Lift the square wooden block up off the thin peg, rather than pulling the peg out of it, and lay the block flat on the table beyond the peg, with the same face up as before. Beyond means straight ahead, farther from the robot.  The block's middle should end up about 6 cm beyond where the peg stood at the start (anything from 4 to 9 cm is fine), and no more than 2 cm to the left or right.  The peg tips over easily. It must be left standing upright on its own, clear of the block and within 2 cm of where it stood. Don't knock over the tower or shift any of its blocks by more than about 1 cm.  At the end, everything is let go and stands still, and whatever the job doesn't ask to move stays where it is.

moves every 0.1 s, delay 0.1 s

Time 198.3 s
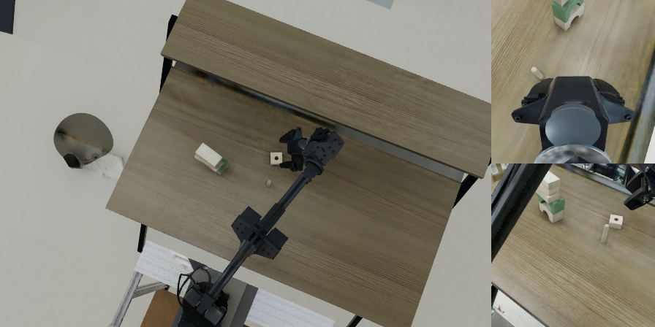C580 R524815310444583501500501400050

R501497500
R501497500
R501497500
R501496500
R501496500
R501498500
hold
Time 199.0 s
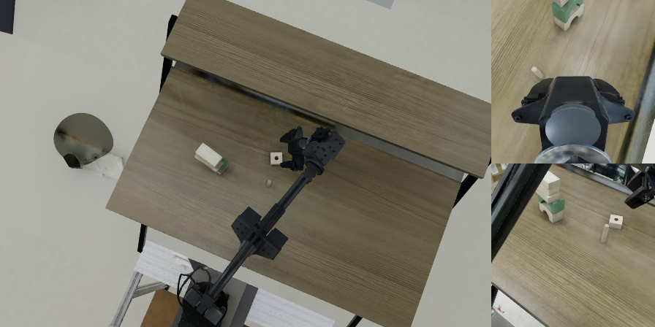C580 R524814310444583501499501400050

hold
hold
hold
hold
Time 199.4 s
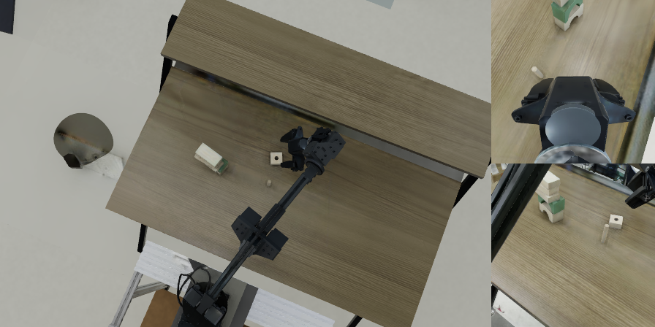C580 R524814310444583501499501400050

hold
hold
hold
hold
